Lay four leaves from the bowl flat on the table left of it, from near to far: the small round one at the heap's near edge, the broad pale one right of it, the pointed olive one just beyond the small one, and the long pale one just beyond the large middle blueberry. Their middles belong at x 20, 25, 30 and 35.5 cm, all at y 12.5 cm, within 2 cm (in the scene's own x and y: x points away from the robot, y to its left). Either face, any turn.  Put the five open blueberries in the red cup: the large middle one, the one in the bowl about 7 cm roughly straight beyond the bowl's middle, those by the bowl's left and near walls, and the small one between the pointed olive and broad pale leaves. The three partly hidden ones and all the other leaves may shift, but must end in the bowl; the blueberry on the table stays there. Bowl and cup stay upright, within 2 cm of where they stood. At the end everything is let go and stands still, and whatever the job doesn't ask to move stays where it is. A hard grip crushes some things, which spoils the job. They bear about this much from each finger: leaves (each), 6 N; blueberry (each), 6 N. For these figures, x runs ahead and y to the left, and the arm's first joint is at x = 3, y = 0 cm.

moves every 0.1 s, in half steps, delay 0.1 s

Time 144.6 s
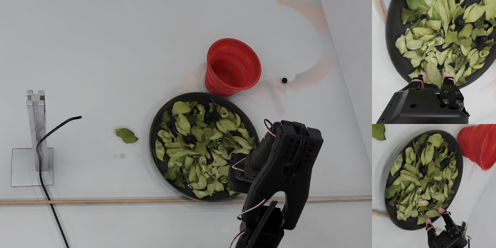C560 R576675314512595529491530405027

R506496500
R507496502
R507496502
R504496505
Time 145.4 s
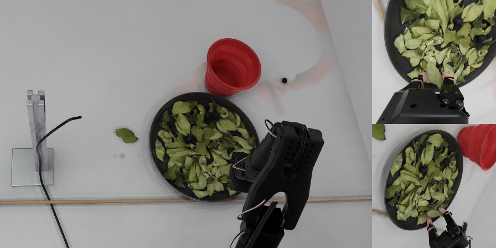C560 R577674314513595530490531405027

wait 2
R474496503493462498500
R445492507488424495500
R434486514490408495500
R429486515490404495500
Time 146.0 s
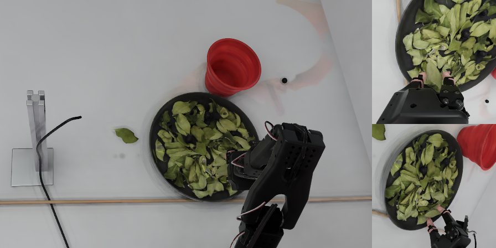C560 R573673314509596526522524405027

R430486517495404497500
R432488518497404497500
R432494513496404498500
R432498510494404500500
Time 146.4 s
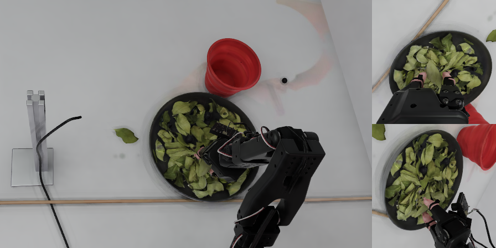C560 R561671315497598518578514439027

R431500508496402501500
R430502507496402501500
R430502507498402504500
R431502506501402504500
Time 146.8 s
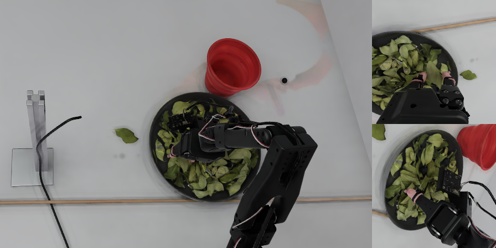C560 R549671317488599509599512503027

R430502504500404506500
R430502504500404506500
R429506505502404509500
R430510504503406510500
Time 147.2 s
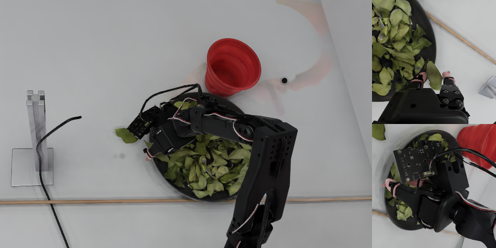C560 R537671318483599498574514566027

R447540503504436507500
R463568503504466505500
R486566499501488502500
R498550501502500499500
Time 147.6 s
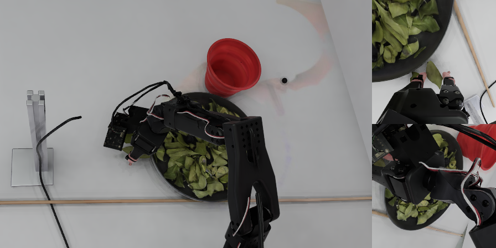C560 R530680318483598491543516589027

R500524506
R495508504
R493502504505498503514
R493502504504498502507
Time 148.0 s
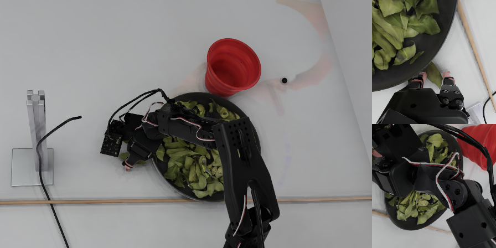C560 R529684318483598490542516589029

R493500504
R494500502
R494500502
hold
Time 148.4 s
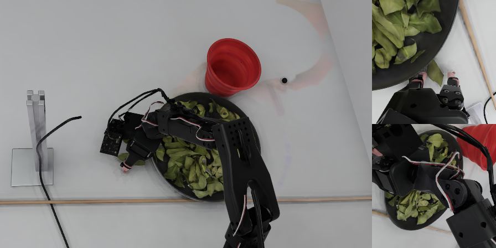C560 R529684318482598491542516589035

hold
hold
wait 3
R496470495498496501500
R494440490497494503500
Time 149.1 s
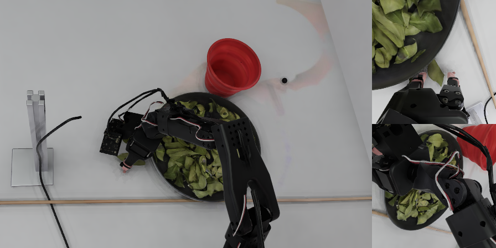C560 R529684319482598491542515589035

R518434493500510500500
R538442492500524497500
R562466484498540491495
R572484483502550490495
